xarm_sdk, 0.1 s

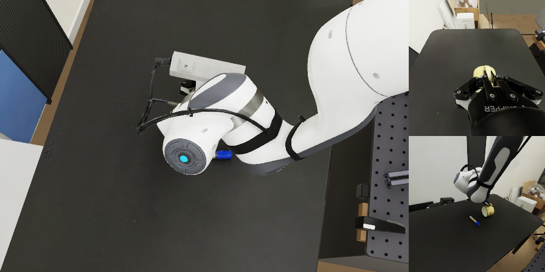R 555 -15 123, -4 -73 -69, -100 6 -1, 14. Camera 511 386 989, 5 -30 -95, -99 -17 0
arm.set_servo_cartesian([554.8, -15.1, 123.2, -179.1, -46.6, -94.2])
arm.set_gripper_position(132)

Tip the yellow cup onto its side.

arm.set_servo_cartesian([559.5, -17.1, 115.3, -180.2, -47.7, -93.4])
arm.set_gripper_position(2)
